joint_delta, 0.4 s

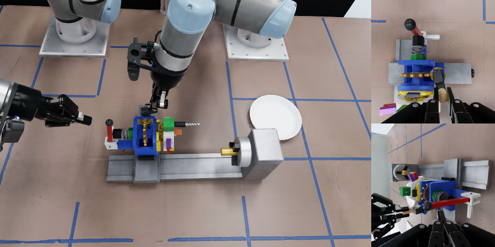R joints 72 -79 106 -92 -40 -33, 533 -196 207, -2 82 -58, 2 -58 -82, 0. L joints -112 -103 -99 -62 76 66, 476 -27 205, 2 -26 -96, -100 -3 -1, 15. Camera 869 17 792, -49 6 -87, 2 100 5

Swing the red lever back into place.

R495501497507498493500 L503497505495501502485
